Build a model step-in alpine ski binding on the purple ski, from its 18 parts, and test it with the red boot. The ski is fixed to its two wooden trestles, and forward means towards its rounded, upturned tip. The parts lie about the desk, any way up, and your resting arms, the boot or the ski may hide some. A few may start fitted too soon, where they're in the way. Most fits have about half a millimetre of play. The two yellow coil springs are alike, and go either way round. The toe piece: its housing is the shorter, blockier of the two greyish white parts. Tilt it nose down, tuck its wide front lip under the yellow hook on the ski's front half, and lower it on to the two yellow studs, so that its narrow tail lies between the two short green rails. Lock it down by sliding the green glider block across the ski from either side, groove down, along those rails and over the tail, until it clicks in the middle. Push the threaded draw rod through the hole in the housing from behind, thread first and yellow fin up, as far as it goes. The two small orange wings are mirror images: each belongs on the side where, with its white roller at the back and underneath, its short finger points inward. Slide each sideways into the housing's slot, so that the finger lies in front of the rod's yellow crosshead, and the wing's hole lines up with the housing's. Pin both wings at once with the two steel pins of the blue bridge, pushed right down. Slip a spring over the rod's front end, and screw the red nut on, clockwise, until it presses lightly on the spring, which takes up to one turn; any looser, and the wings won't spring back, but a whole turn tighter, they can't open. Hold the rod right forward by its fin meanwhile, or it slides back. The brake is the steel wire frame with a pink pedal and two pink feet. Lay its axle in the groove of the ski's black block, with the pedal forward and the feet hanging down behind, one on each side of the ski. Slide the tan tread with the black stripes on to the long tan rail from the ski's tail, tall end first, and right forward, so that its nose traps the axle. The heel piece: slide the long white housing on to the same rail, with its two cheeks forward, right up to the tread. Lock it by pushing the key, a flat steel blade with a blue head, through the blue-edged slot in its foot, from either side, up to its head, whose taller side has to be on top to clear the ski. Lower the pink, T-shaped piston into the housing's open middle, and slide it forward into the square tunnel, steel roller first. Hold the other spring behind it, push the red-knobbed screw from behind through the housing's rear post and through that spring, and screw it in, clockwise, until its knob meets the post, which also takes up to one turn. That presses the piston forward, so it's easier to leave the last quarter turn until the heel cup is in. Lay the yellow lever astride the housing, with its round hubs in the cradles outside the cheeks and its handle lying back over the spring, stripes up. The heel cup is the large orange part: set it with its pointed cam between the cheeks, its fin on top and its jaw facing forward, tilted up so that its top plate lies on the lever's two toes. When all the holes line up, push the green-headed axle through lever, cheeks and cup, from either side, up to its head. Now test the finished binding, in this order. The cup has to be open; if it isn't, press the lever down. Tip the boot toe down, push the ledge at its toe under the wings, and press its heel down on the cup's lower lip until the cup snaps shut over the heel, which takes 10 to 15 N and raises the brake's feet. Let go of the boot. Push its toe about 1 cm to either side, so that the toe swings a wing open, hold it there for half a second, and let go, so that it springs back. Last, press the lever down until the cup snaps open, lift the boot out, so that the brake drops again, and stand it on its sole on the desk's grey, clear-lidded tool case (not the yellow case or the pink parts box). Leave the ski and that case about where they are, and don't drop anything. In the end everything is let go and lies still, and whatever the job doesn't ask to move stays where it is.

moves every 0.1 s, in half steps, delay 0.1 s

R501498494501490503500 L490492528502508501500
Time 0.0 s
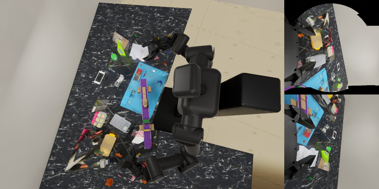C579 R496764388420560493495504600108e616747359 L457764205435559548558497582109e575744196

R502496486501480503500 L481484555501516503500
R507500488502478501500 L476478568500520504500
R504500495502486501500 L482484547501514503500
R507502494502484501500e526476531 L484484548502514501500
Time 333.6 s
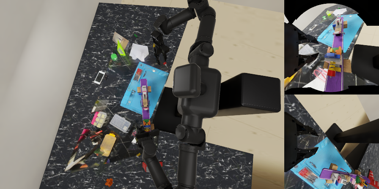C579 R544788377526586456414501450049e594687419 L487790248470583548505551414041e542683161

R534544549497492497500 L514512426486486498500
R525528532500494496500 L511508455490492498500
R522532529500494496500 L512510457489492500500
R525544534496492498500 L511510439487490501500
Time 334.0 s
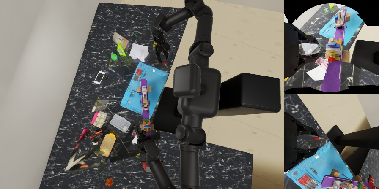C579 R548794384529585456416500446049e588687420 L488791237467586538511544411041e546678161

R533552545498492495500 L514514426486488498500
R527534529500494496500 L511508455490492498500
R515514511 L511510455489492500500
R506502501 L510512441487488501500
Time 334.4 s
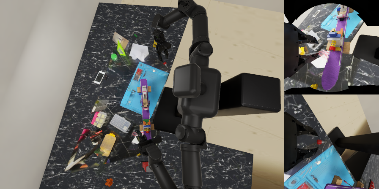C579 R552801390531584456418500443049e580688420 L489793225464589529517536409041e549674161

R504500502 L514516426484486497500
R504500502 L512508457490492498500
R504500502 L509510454491492501500
R504500502 L510514437487488499500
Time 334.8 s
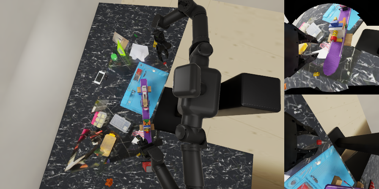C579 R552801390531584456418500442049e580688420 L490795214462591518524529407041e551671161

R504500502 L512518425484486497500
L507510453489492500500
L509514454491492501500
L511520437487488499500
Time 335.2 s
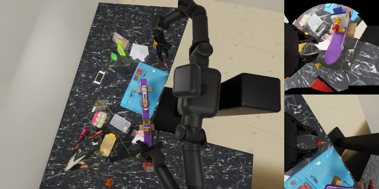C579 R552801390532584456418501442049e580688420 L491798203461592508531521407041e552670161

L515522428486488498500
L509514454489492500500
L508512460492492499500
L507512464492494499500
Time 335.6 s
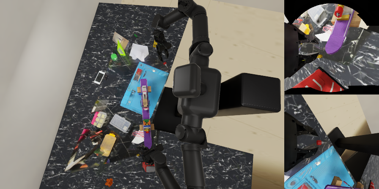C579 R552801390532584456418501442049e580688420 L493801192461592498538514408041e552670160

L509514465492494499500
L507512473494494499500
L506510476496496500500
L506506481496498498500
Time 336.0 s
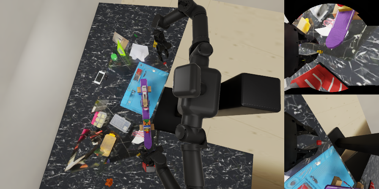C579 R552801390532584456418501442049e580688420 L493803186461592492541510409041e552671160

L506506485
L504506486496498498500
L504504486497496501500
L505504487
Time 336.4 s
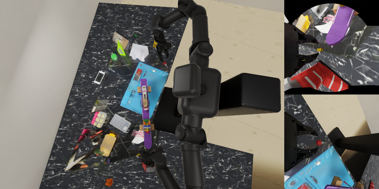C579 R552801390532584456418501442049e580688420 L494804184461592490543508410041e552672160

L507506488496498498500
L505504489
L502502496
L502502496
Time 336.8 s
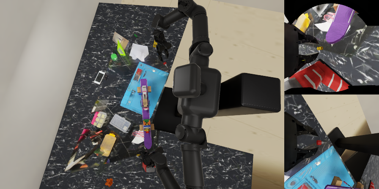C579 R552801390532584456418501442049e580688420 L494804183462592489543507410041e552672160

L503502497
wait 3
L496514498502494496500
L493522497503492493500
L487520501505492493500
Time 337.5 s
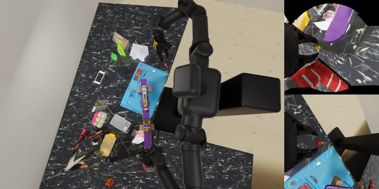C579 R552801390532584456418501442049e580688420 L495807182465593489546506412041e551674160

L486514498503492497500
L487510499501496498500
L492508499
L492508499
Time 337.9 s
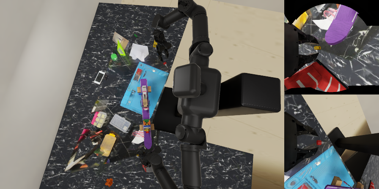C579 R552801390532584456418501442049e580688420 L493810182468594489549507413041e549677160

L494508499
L494510499
L494510499
L496506498
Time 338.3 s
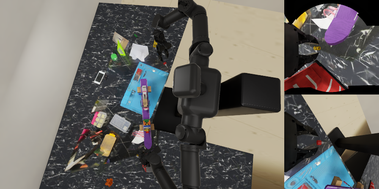C579 R552801390532584456418501442049e580688420 L492812182468594489549506413041e548678160

hold
hold
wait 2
L497500501500498500494
L499500502500498500494
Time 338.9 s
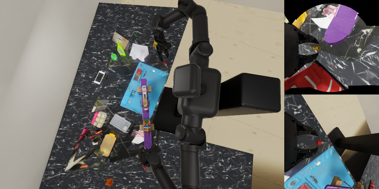C579 R552801390532584456418501442049e580688420 L492812182468594489550507414040e548679160

L500498500500500500488
L500500500501500498488
L500500500500500500488
L496498498499500502488
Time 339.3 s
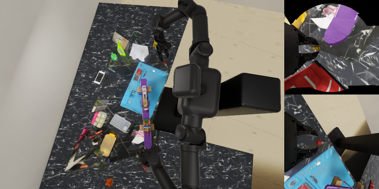C579 R552801390532584456418501442049e580688420 L492812181468594488550506414026e548679160

L499498502500500500488
L501500503501500498488
L501500503501500498490
L502500501500500500494
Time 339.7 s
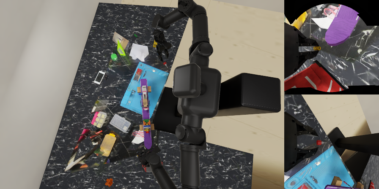C579 R552801390532584456418501442049e580688420 L491812182468594489550507414020e548679160

L502500501500500500494
L502500501500502500494
L502500501500502500504
hold
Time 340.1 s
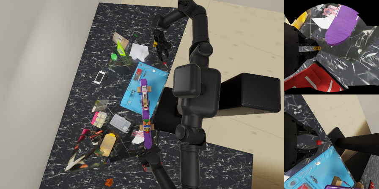C579 R552801390532584456418501442049e580688420 L491812182468594489550507414020e548679160

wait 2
R505516493500496500500
R507528490501492498500
R509530489501490498500
R508526492501490498500
